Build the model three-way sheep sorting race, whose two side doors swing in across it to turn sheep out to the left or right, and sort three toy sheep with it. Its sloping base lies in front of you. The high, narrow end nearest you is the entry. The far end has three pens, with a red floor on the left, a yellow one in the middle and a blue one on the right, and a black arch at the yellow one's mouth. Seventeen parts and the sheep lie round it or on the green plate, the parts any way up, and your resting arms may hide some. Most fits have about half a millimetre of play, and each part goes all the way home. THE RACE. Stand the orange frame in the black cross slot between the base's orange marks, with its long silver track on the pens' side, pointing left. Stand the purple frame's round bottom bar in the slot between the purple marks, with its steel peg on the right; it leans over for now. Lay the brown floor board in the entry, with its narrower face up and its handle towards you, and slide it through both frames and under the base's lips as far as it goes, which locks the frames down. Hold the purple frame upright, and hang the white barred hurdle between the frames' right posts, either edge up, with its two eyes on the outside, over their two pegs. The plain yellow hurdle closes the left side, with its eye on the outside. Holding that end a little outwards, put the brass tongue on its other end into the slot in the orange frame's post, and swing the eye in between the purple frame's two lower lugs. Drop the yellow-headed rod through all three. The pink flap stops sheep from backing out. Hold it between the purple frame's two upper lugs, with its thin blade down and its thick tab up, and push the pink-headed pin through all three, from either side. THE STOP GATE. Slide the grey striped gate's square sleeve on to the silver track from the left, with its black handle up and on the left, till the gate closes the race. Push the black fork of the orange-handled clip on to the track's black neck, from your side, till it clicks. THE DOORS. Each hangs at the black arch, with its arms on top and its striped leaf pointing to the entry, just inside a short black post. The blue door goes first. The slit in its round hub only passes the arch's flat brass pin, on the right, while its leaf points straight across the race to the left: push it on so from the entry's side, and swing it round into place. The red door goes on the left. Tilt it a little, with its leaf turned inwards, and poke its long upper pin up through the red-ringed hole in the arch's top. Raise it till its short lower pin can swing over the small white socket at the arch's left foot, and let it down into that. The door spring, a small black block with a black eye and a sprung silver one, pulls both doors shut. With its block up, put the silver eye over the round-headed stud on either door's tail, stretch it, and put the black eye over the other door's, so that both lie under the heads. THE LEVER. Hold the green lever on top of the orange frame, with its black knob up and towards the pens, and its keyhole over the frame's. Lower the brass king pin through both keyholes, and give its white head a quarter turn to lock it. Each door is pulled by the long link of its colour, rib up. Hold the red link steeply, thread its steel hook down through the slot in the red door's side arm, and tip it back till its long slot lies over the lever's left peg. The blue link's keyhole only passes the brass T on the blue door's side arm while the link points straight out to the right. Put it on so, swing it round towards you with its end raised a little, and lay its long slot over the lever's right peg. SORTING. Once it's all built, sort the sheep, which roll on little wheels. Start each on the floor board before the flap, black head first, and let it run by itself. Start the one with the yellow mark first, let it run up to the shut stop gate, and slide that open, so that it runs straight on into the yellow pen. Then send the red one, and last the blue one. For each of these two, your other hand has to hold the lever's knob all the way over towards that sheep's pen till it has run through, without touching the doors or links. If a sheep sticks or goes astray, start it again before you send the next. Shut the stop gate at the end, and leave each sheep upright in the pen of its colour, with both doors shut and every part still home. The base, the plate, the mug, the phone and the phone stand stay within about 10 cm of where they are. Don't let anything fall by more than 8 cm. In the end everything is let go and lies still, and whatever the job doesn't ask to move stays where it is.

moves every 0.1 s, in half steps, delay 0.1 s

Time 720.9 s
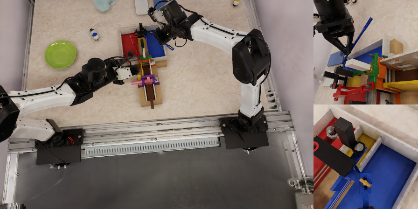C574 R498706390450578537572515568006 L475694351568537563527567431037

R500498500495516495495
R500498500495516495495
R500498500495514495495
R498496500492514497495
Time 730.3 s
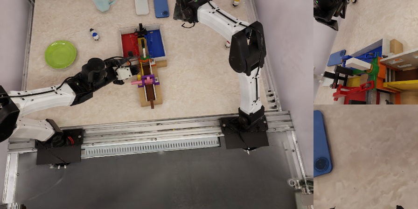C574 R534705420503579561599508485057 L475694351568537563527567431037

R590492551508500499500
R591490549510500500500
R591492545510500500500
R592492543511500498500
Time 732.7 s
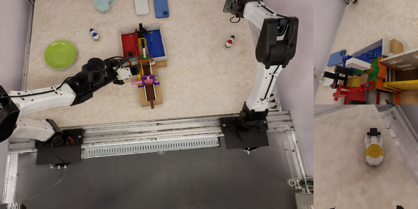C574 R595712435519573566596500473057 L475694351568537563527567431037

R521482506506498501500
R517482507506498501500
R513482506506498501500
R513482506506498501500
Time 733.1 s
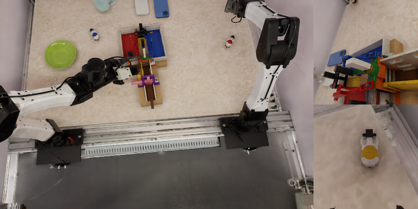C574 R596712435519573566596499473057 L475694351568537563527567431037

R513482506506498501500
R513484506506500501500
R509488504
R504496503
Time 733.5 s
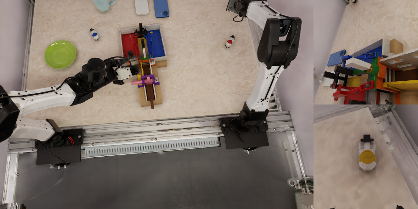C574 R598710436519572567596500473057 L475694351568537563527567431037

hold
R496506499
R498506498
R498506498
R498504500
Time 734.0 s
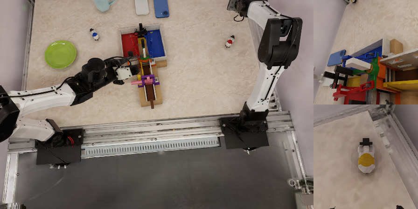C574 R598710436518571568596501473057 L475694351568537563527567431037

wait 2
R506514523
R512526547
R517536562
R522550567
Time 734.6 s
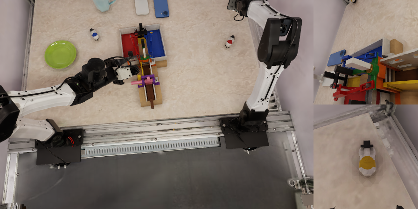C574 R598709440518569570596501473057 L475694351568537563527567431037

R523562553
R519556542496500499500
R513542531
R509534528
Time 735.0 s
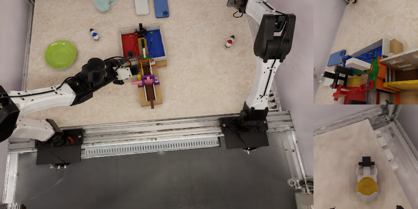C574 R601716446519570569596501473057 L475694351568537563527567431037

R509530530
R511526530
R511532527
R512534523
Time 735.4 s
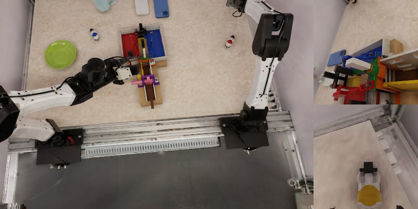C574 R601717448519570569596501473057 L475694351568537563527567431037

R510532522
R510532522
R510530522
R511526520
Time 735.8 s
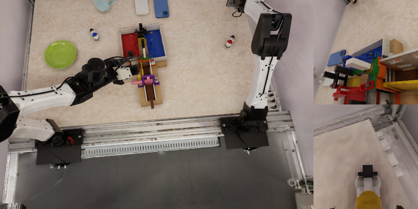C574 R602720450519570569596501473057 L475694351568537563527567431037

R509524518
R508522514
R506520513
R506520511
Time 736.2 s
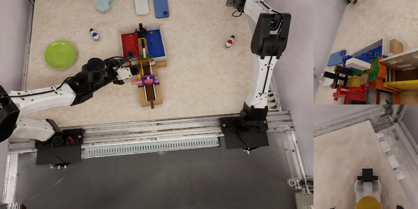C574 R602720451519570569596501473057 L475694351568537563527567431037

R506520511
R507520507
R506514503
R502504502
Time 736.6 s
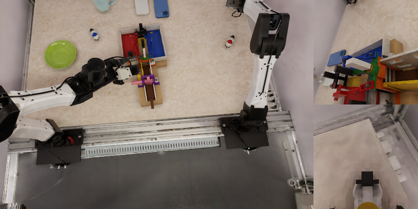C574 R603723452519571568596501473057 L475694351568537563527567431037

R499494504
R497492504
R498496502
hold
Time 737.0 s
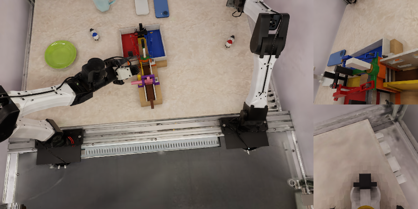C574 R603723453519571568596501473057 L475694351568537563527568431037

hold
R498500498500500500460
R498500498500500500460
R498500498500500500470
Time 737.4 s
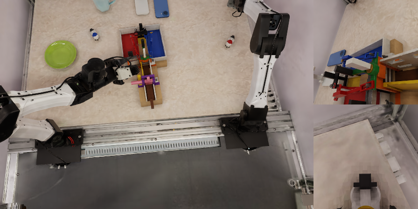C574 R603723453519571568596501473035 L475694351568537563527568431037

R498500498500500500489
R498500498500500500489
R498500498500500500489
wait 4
R497480495496500499490 L493510507486492497490
R498456491494500501490 L485520514470482495490
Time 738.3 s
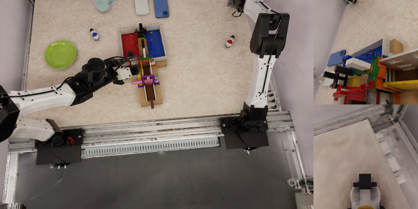C574 R603723453519571568596501473025 L475694351568537563527567431036

R496428487498498502490 L484520519463474493493
R499398486 L484516521459470492500
R494378487506498501490 L482516521460470495500
R493356482512498502490 L476520518462470495500
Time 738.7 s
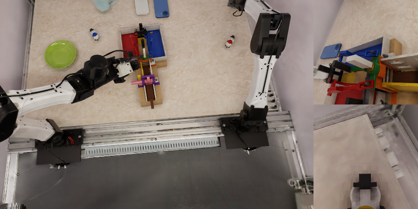C574 R603720450518574565596500473025 L475694353564544564536556425028

R492348476518498503490 L475522516462468495500
R494350466517498505490 L473522515464468495500
R494390466511498504490 L477518514470474497500
R477416459505498507490 L477514514472472497500
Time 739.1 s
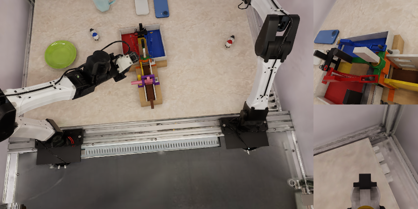C574 R602699448517567572597504474025 L473694355557551564547544423028

R460438452501496508490 L475514512470470497500
R448444442498496510490 L475512512468468496500
R452448452498496510490 L478512510476474498500
R439442458502496511490 L476512508476472498500
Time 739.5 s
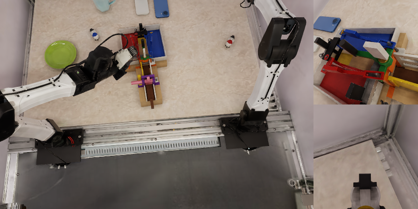C574 R599694443515567572597505476025 L472694356552556564555535424028

R430450461502496513490 L472514507474470497500
R419462455497496514490 L470510509472466497500
R432470459496496511490 L474508509476472498500
R430470459496498511490 L472508507476470498500
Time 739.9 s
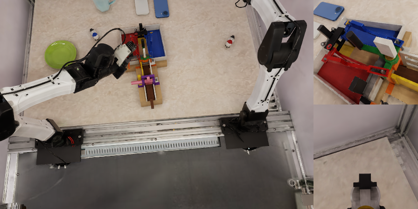C574 R586688439508567574598509481025 L470693357546561564565526429028

R433472455496498511490 L468512506476468498500
R422474449495498513490 L466510506474466497500
R437476456496500509490 L471508505480472498500
R433474455496498509490 L469506504480470498500
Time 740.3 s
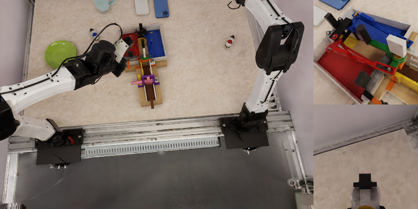C574 R577687435503568573598513484025 L468693358541566563573519434028

R435476454496500509490 L465506504478466500500
R431480447494500511490 L463504503476462500500
R446480453494502509490 L467504504480468500500
R442478451495502507490 L463506501482468501500
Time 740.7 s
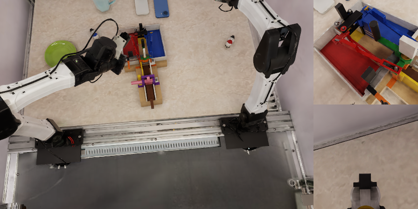C574 R565686430497570572598517488025 L466691358535570563580512442028

R444480449495502507490 L459508501480466500500
R436480441493502507490 L459504501480462500500
R451480448495502507490 L465502502484468501500
R449482446493502507490 L462502499484468501500
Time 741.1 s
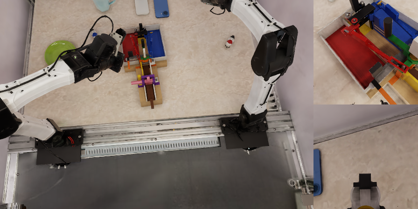C574 R552685424491571570598520492025 L463690358528574561588505453028

R452484442493502507490 L458502498484466501500
R445486437491502506490 L454498498484462501500
R455486445493502505490 L460498499485468503500
R452484440493502505490 L462498499487470504500
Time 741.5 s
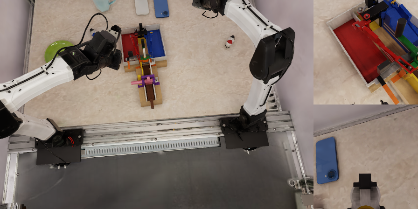C574 R542684417486573567597523495025 L460688358522577560593501464028

R456486439493502505490 L462496499487470504500
R450486430491502504490 L459492501487468502500
R462488440493502503490 L463494501491472502500
R459486437493502503490 L469500500493478503500
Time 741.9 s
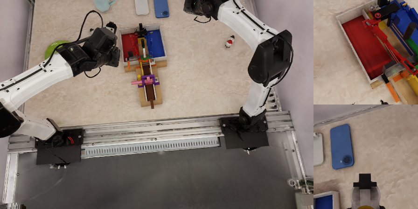C574 R534684411482574565597526497025 L458685358518579559596499473028

R463488434491504502490 L474508499495486505500
R457490427491504502490 L478510500495490507500
R469488437492504501490 L480508500497492508500
R468488433491502502490 L482506501497492506500
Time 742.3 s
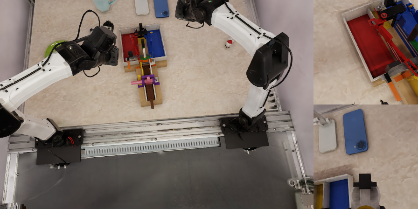C574 R524684403479576562596528499025 L457685358515580558597498478028

R474488432492504501490 L484506501499492506500
R467486425491504502490 L489502502499494504500
R475486434494504501490 L494502501
R475490428494502501490
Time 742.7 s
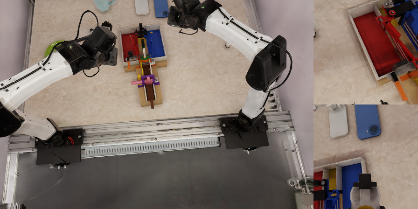C574 R516683394475577558595530501026 L455686358511581558598500481028

R479492427492504499490
R476492418490502498490
R482490432492504499490
R483488428494502499490
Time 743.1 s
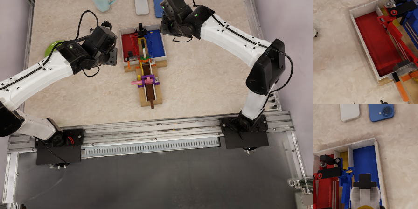C574 R509684384472579554595531504026 L455686358510581558598501482028

R489486429494504499490
R485486418494504499490
R491488429494504499490
R493492426492504497490
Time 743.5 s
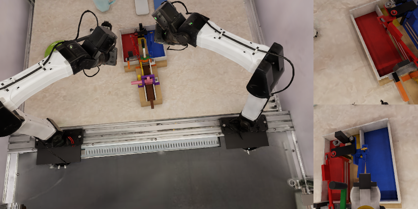C574 R502683374469580551594533506026 L455686358510581558598501482028

R499494427492504497490
R495494416493504495490
R501492429495504495490
R504490425495504495490
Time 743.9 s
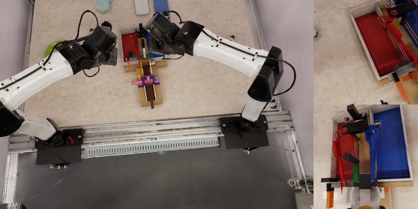C574 R496683360466582547594534509026 L455686358510581558598501482028

R508490426495504495490
R507490416495504495490
R511490431495504495490
R514494425495504493490
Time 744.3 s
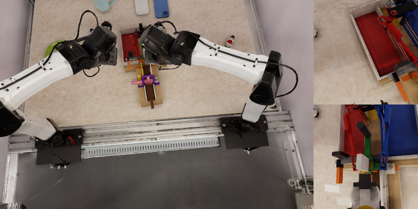C574 R493682351464583544593535511026 L455686358510581558598501482028

R519496428496504491490
R520496416496504491490
R523494431498504491490
R527498430498504487490
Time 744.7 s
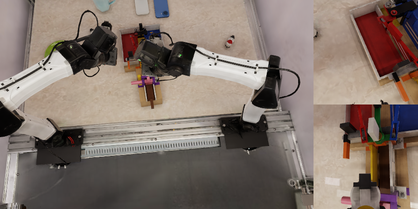C574 R490682338463584540593534513026 L455686358510581558598501482028

R535502431499504484490
R536504427501504482490
R533512423505502474490
R531520429508502465490
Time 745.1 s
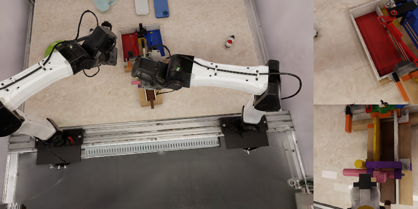C574 R490683326465586537594531515026 L455686358510581558598501482028

R527536466514506458490
R514550503519510455490
R513562527518512457490
R519558532517512462490
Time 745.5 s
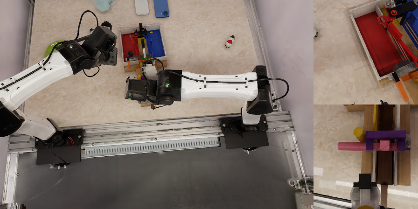C574 R489689318476589538597517519025 L455686358510581558598501482028

R522530526515510474490
R522516522513508482490
R518512522512508488490
R519512520510506490490
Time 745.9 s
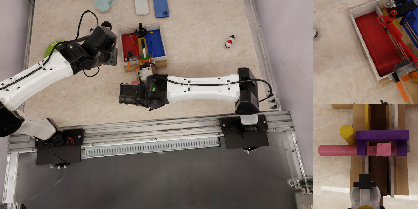C574 R489696319486590541598508518025 L455686358510581558598501482028

R519520518510506488490
R521526516508506487490
R523532517509506485490
R523528517509506485490
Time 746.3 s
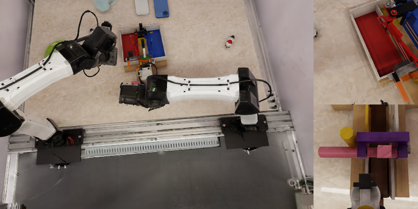C574 R489696320485590542598508518025 L455686358510581558598501482028

R525528517509506485490
R525528517509506485490
R527530517509506485490
R525522517508506487490
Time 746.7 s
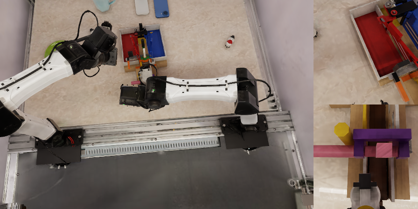C574 R489699320487590542598506518026 L455686358510581558598501482028

R523518517508506487490
R523512517508506487490
R523512517508506487490
R523512517508506487490
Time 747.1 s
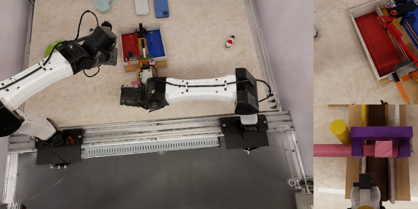C574 R489700320487590542598506518025 L455686358510581558598501482028

R523512517508506487490
R524512515506506489490
R520510512506506491490
R517506507503504492490
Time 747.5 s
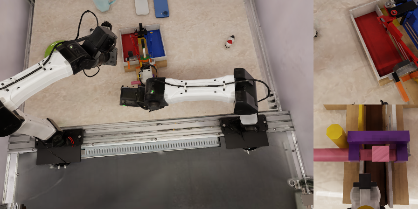C574 R490701321489589545599504516026 L455686358510581558598501482028

R511502504501502494490
R506500501
hold
hold
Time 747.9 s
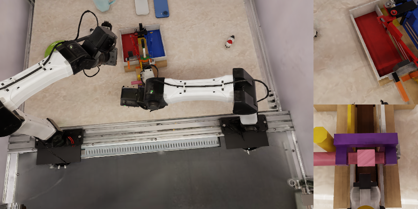C574 R492702322493588546599500515025 L455686358511581558598500482028

R496498497
R496498497
R496496497
R496496497
R496498497
R496498497
R496498497
R496500497
R496502499
R496504499
R496506499
R496508499
R496510499
R496512499
R498516502
R498520502
R498524502
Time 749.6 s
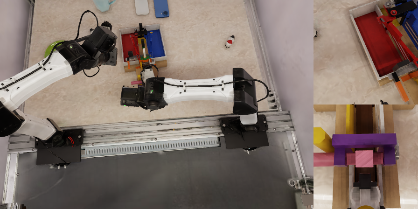C574 R492702322493588546599501515026 L455686358511581558598500482028

R499524508500500500490
R498522512502500500490
R499520514
R499520516504500499490
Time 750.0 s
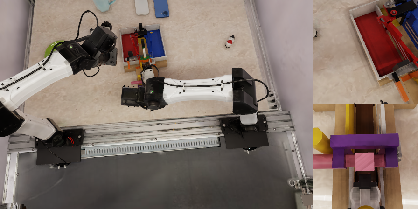C574 R492703323492588546599501514026 L455686358511581558598500482028

R499518516506498499490
R499518518506498499490
R499518514509498498490
R498514512510498500490
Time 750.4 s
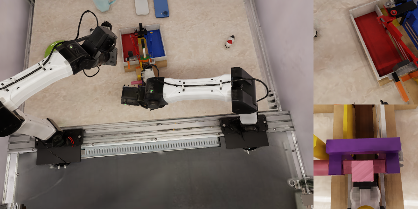C574 R492705324492588547599502513025 L455686358511581558598500482028

R497512506513498498490
R500514502513498498490
R498512502513498498490
R498512500510498500490
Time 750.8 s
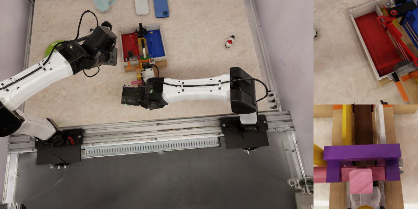C574 R492706325492587549599501513026 L455686358511581558598500482028

R498510498512498500490
R496510497512498502490
R496510497514498503490
R494510499515500505490
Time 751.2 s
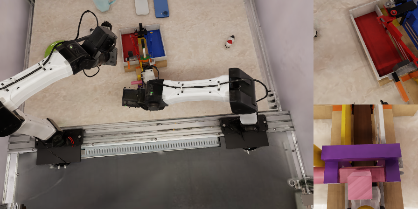C574 R492707325493585552599500514026 L455686358511581558598500482028

R497510495518500503490
R499512492518498503490
R499512492516498501490
R499510496512500502490
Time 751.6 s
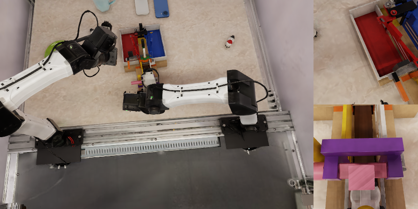C574 R492709324492582557599499515026 L455686358511581558598500482028

R496502499509500504490
R498502502508500503490
R500504500506500501490
hold
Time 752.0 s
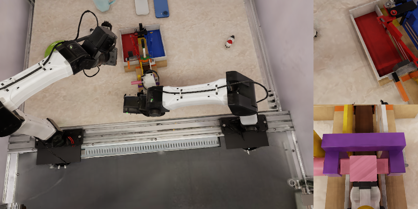C574 R492709324491581558599500515026 L455686358511581558598500482028

hold
hold
hold
hold
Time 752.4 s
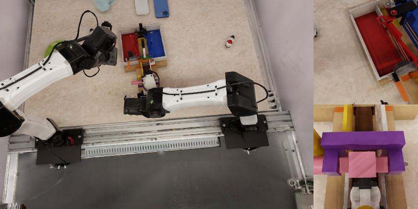C574 R492709324491580560599500515026 L455686358511581558598500482028

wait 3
R502500502
R501498506496502499490
R501500506
R501500506
R500498502496500499514
R500498502496500499508
